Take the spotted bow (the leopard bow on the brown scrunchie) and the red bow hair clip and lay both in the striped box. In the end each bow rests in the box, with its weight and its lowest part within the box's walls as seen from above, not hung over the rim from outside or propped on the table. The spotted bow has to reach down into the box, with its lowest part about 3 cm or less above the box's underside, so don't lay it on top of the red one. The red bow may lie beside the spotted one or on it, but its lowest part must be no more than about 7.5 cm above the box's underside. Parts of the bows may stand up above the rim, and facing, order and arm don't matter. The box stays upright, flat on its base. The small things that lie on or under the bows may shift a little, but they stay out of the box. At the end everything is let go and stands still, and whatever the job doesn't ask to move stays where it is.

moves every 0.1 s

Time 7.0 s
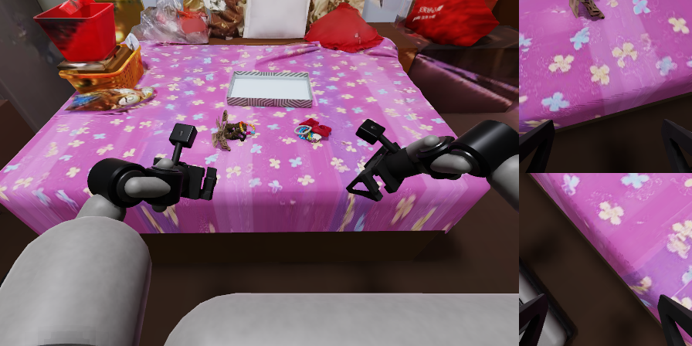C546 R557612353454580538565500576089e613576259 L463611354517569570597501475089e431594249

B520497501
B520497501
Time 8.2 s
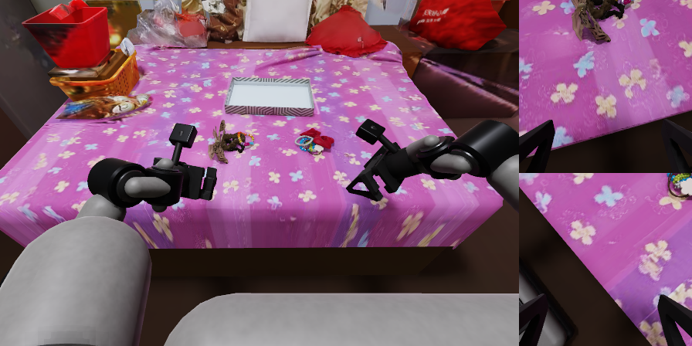C546 R557612353454580538565500576089e613576259 L463611354517569570597501475089e430594249

B519497500
B519497500
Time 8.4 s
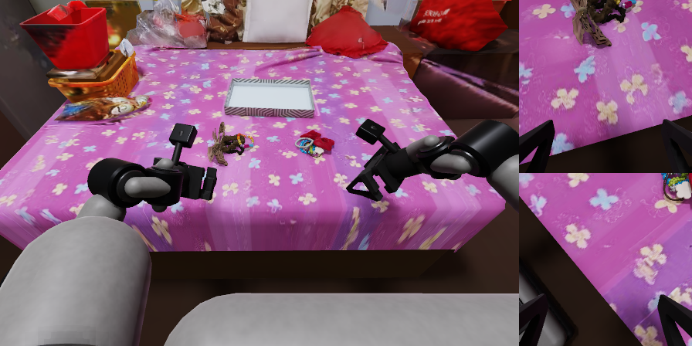C546 R557612353454580538565500576089e613576259 L463611354517569570597501475089e430594249

B519497501
B519497501
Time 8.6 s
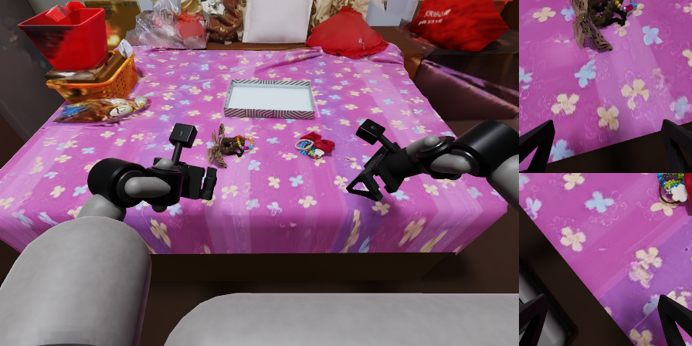C546 R557612353454580538565500576089e613576259 L463611354517569570597501475089e430594249

B519497501
B519497500
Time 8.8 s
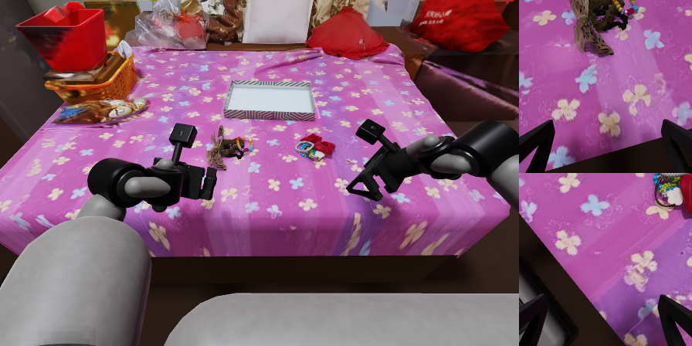C546 R557612353454580538565500576089e613576259 L463611354517569570597501475089e430594249

B519497500
B519497501
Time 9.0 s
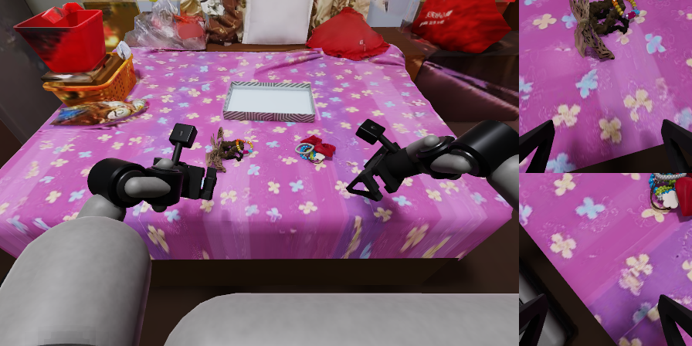C546 R557612353454580538565500576089e613576259 L463611354517569570597501475089e430594249

B520497501
B520497500
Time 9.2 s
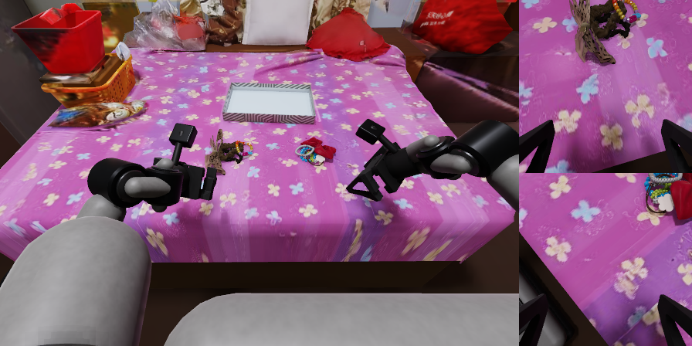C546 R557612353454580538565500576089e613576259 L463611354517569570597501475089e430594249

B520497501
B520496501
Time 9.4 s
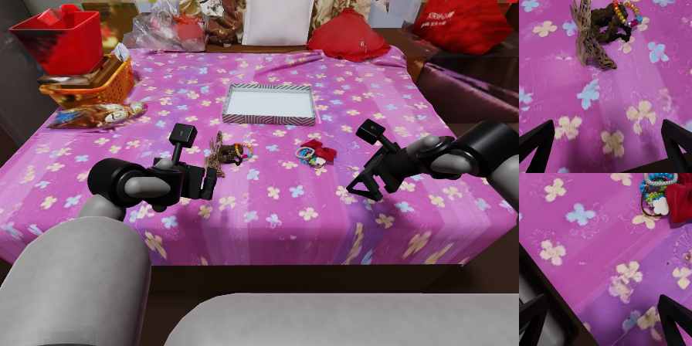C546 R557612353454580538565500576089e613576259 L463611354517569570597501475089e431594249

B519496500
B519497500
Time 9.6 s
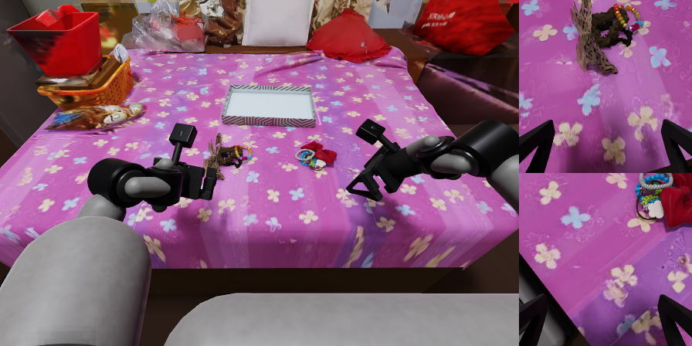C546 R557612353454580538565500576089e613576259 L463611354517569570597501475089e430594249

B519497501
B519497501
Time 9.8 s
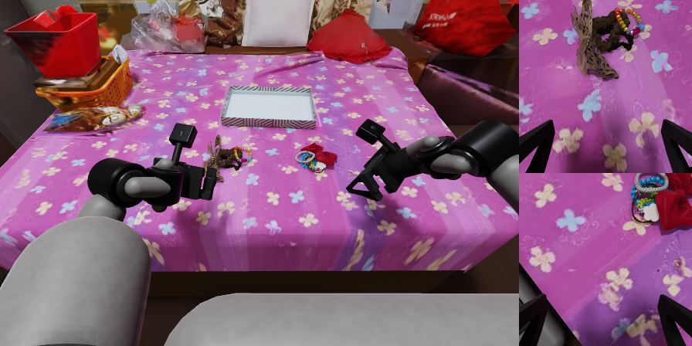C546 R557612353454580538565500576089e613576259 L463611354517569570597501475089e431594249

B519497501
B519497500
